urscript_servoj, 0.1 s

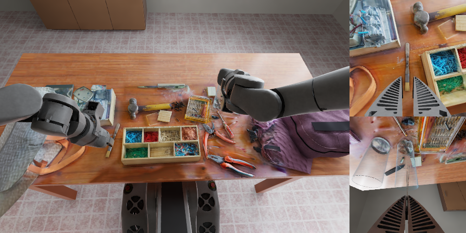R joints 31 -28 -152 -108 -34 -33 46, 714 -232 191, 77 -20 -60, 26 97 1, 2. L joints -10 64 117 -108 -131 42 44, 486 252 57, 21 -3 -98, -18 -98 -1, 27. Camera 188 22 742, 52 -5 -85, -4 -100 3
servoj([0.5346, -0.4912, -2.6473, -1.8894, -0.5876, -0.5736, 0.7943]) # right
rq_move(251) # right
servoj([-0.1774, 1.1183, 2.0505, -1.8905, -2.2939, 0.7270, 0.7695]) # left
rq_move(198) # left

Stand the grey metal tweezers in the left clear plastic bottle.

servoj([0.5143, -0.4863, -2.6500, -1.8802, -0.5905, -0.5814, 0.7910]) # right
rq_move(255) # right
rq_move(199) # left
